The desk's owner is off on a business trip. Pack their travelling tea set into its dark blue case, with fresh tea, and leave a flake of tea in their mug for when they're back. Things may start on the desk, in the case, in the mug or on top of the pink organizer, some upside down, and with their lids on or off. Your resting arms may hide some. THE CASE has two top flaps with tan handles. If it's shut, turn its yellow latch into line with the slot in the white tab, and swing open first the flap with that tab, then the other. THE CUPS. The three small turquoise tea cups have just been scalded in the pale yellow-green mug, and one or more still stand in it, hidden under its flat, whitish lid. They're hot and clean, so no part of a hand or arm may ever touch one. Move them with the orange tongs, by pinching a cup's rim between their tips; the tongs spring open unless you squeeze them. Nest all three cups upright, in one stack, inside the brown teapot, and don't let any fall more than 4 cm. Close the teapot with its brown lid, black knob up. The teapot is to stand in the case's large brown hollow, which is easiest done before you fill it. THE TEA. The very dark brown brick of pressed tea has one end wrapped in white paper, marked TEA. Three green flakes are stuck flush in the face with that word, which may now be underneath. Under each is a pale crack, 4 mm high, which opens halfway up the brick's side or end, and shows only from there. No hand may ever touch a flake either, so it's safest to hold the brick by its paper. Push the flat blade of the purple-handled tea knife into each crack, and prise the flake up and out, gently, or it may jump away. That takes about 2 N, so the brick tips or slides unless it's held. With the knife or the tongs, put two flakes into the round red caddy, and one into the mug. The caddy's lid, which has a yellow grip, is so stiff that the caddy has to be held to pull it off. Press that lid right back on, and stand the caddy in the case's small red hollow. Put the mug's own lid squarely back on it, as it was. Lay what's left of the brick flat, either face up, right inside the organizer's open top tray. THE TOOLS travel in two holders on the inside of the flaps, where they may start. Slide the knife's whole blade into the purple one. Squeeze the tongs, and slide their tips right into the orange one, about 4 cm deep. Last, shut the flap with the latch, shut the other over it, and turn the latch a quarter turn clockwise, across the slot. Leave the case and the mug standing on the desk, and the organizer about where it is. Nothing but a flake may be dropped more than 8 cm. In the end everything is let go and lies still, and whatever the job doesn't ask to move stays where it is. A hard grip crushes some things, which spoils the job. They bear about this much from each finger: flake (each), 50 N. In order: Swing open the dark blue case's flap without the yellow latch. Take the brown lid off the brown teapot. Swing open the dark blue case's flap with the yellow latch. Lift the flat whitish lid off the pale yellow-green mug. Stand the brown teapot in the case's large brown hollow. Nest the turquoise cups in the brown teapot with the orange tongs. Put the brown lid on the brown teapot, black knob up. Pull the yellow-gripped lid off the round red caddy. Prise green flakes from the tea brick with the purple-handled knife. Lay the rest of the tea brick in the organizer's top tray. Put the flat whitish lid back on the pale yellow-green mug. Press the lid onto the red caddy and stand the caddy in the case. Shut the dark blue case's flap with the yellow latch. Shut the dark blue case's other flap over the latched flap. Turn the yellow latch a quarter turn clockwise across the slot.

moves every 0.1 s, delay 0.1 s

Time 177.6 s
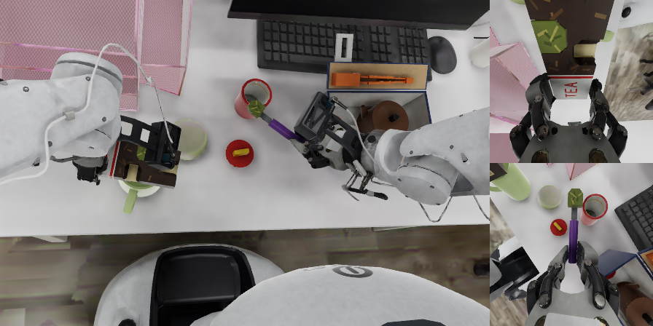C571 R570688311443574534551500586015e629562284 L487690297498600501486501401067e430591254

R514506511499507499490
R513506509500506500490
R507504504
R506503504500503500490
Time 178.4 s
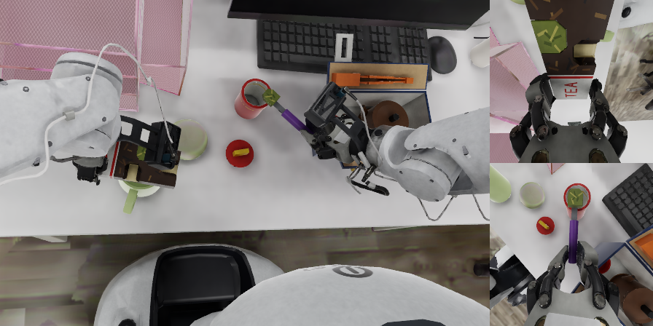C571 R576691317448575540561500579015e632565284 L487690297498600501486501401067e430591254

R506503505500503500490
R505503504
R503502502
R502501501
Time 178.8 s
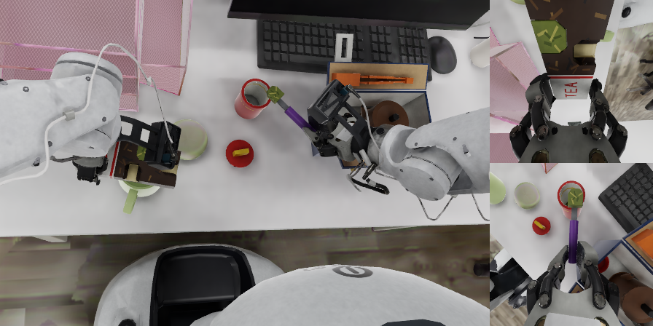C571 R578692318449575542563500577015e633566285 L487690297498600501486501401067e430591254

R502501501
R502501500
R502501500
R502501500
R502501500
R502501500
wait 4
R497502504
R494503507
R493503508
R494501506
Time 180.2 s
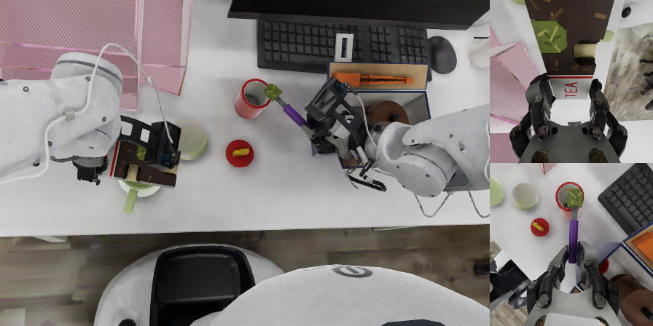C571 R577693320449575542564500577015e632567285 L487690297498600501486501401067e430591254

R493500505502500498490
R491500504503500496490
R489500503503499496490
R490500501
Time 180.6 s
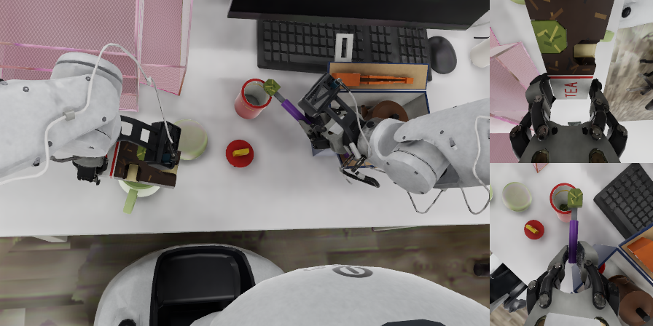C571 R577694323454577545565494576015e629568286 L487690297498600501486501401067e430591254

R492499499505499495490
R495498499508499491490
R490498495508498490490
R492499497508499490490
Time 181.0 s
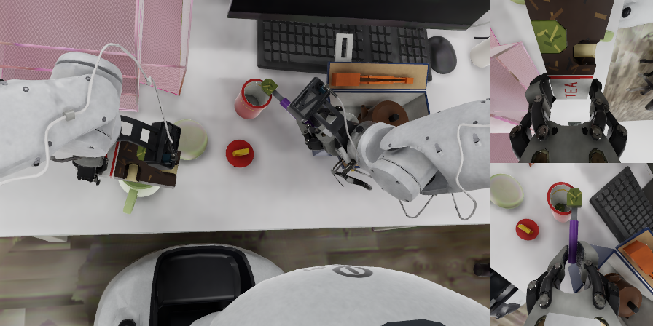C571 R577694324463577552563480575015e624568287 L487690297498600501486501401067e430591254

R491500495508498490490e483505504
R492500495508498490490
R491500495507498490490
R492500496507498490490
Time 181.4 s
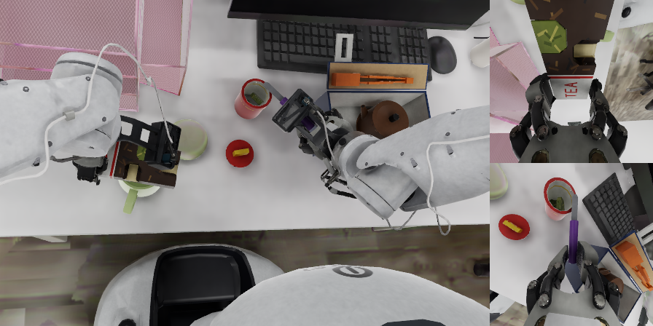C571 R577694324476575562558460571015e617569289 L487690297498600501486501401067e430591254

R492500496504498495490
R492501495e490501500
R494499498e493499499
R495499499
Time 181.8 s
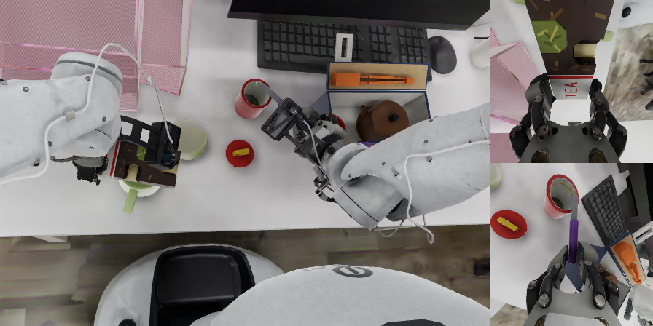C571 R576694323481573565554452569015e611571289 L487690297498600501486501401067e430591254

R496498500
R495498499
R496498499
R497499500
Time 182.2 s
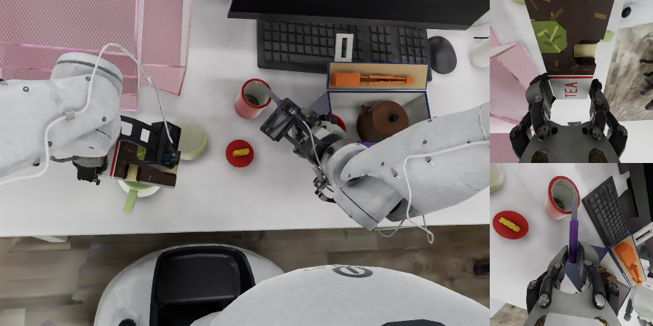C571 R575694323480573565554453569015e610571289 L487690297498600501486501401067e430591254

hold
hold
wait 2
L499499502501507499490
L498498505502514498490
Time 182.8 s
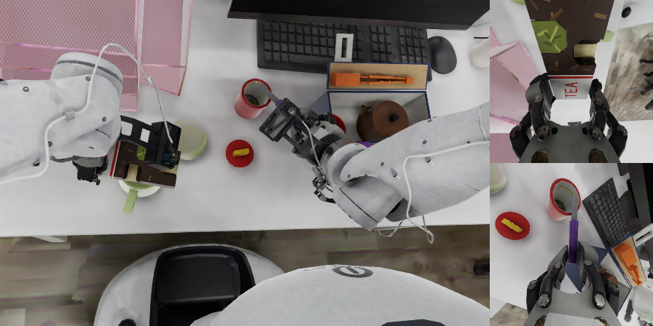C571 R575694323480573565554453570015e610570289 L487689297498600502483502401067e430591253

L498498505502516498490
Re487496498 L498498505502516498490
R492492496497495500490e481482491 L498499504502515498490
R484484493495490499490 L497499504502513498490
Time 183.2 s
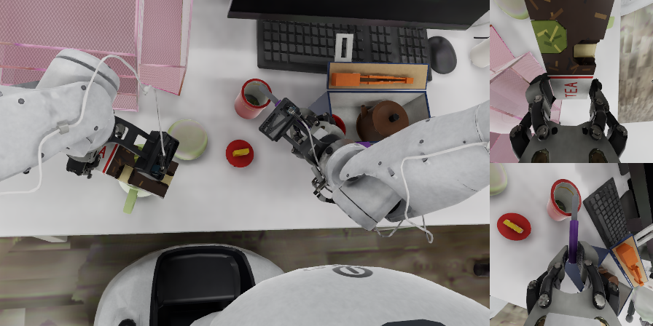C571 R574693322478574564553454571015e608568288 L486688299502600505461506408067e429591251

R481480492494489500490 L497499503501513498490
R479480491493488501490 L497499504501513498490e500491500
R480483492494489500490 L497500505502514498490e501487502
R481485494495490500490 L496499506502516499490
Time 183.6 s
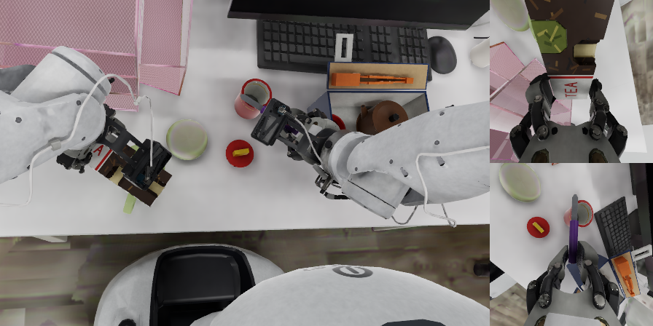C571 R565687318469580552540462583015e604558282 L485688301507600507443510419067e428591249

R475487490493488501490e501485489 L497499505501514499490
R471486489492487501490e503487491 L497499504501511499490
R479489494495492501490 L498500502501506500490
R478491494495491501490 L499500503501508499490e504484505
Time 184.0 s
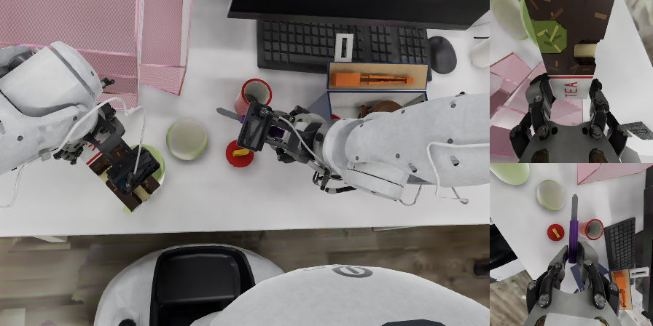C571 R555682313461584537525471592015e603552278 L484688303510599508429512431067e428587250

R472492487492487501490 L498500505502514498490e506479506
R478493492495491501490 L495499504502510500490
R478495492494492501490e502502502 L496499504501508500490
R472496486491488500490e502506505 L499499504501512499490
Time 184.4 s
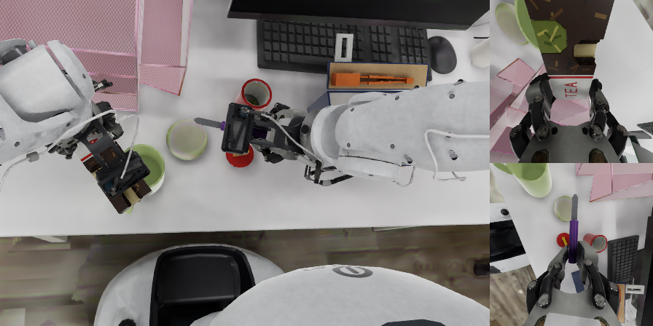C571 R546679309456587523510479597015e602550277 L484688304513599508420515442067e430582251

R476496491494491501490 L498499504501508499490e505487505
R476498490494491502490 L498500503501508499490e506486505
R471500484491488501490 L496500504502511499490
R476500489493492501490 L497500503501507500490
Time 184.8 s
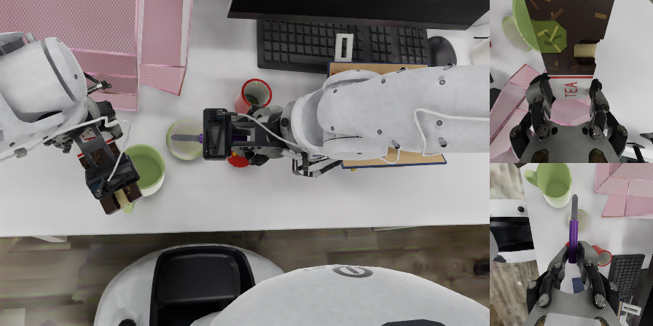C571 R536678304453588507494489599015e602553278 L484688305516598508412518455067e431579253

R479500491495493501490e499513509 L497500503501507500490
R479502488494492500490e500515511 L499499504501510499490
R476500489493493502490 L497500503501509499490
R481501491495494501490 L498500503501507499490
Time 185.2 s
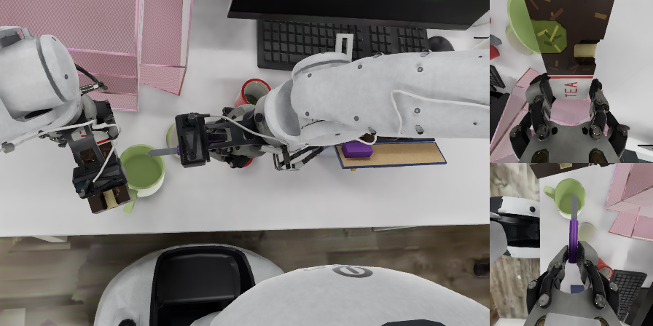C571 R527678300453588495482497598015e601557281 L483688306518598507408520467067e432577253

R485502493497497501490 L498500502501506500490
R487503493e499510506 L498500503501506500490
R490503494e502510506 L499500502500505499490
R491502495 L499500502500504500490
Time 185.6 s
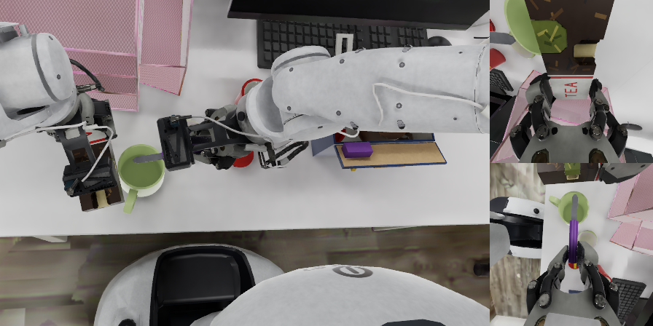C571 R522678298453588491478499597015e599560283 L483688307520598507405521475067e433576254

R492501495498500500490 L499500502501504500490
R492502495 L499500501501504500490
R492502494e501508505 L498500501500504500490
R493502494498499501490e503509506 L499500502500504500490
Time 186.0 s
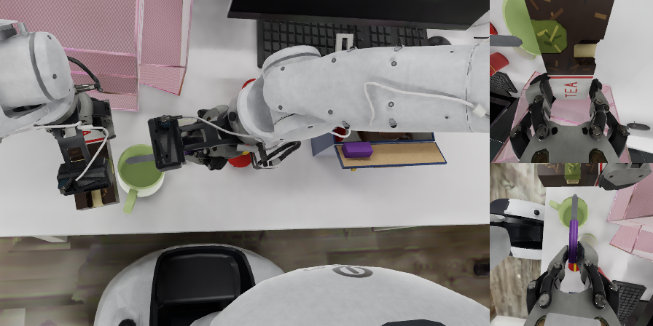C571 R520679298454588490478499597015e598562284 L482688308521598506404522481067e433576254

R494501495 L499500502
R497501496
R498500496
R498500496
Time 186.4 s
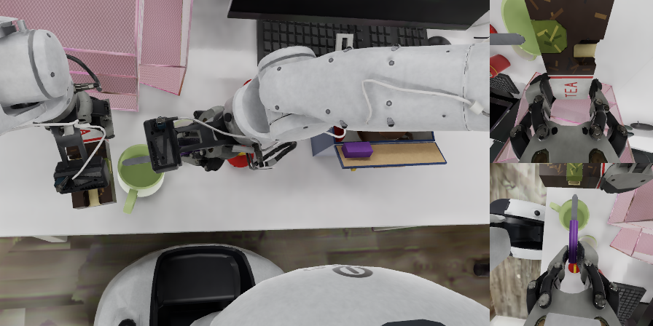C571 R518679297453588490477499597015e599564285 L482688308521598506404522483067e433576255

R498500496
R499501497
R500501498
hold
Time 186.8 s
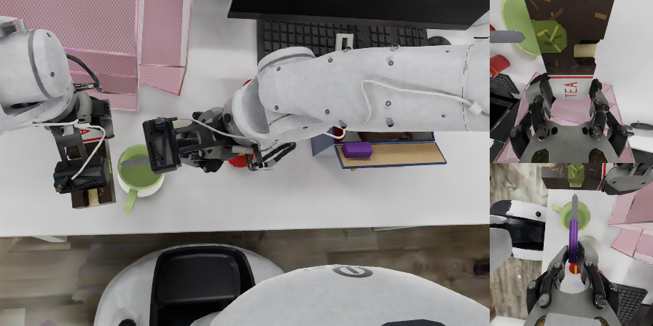C571 R518679297453587489477500597015e599564285 L482688308521598506404522483067e433576255

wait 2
R495502499
R491503498501501500490
R490502498
R491502497
